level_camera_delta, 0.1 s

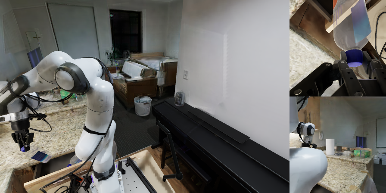R -662 565 555, 5 96 -29, 96 -12 -23, 31. Camera 757, 0 41 91, 100 0 0

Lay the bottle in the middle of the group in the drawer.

R506502509503503501469
